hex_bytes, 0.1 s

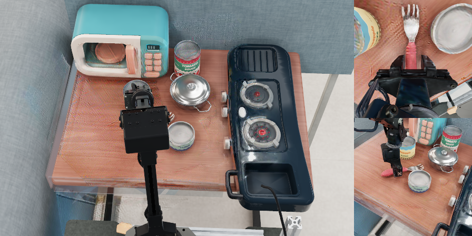R -73 1084 679, 0 100 1, 71 1 -70, 30. Camera 1102, 0 83 56, 100 0 0

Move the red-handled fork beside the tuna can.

8177F37917FC8028426A8
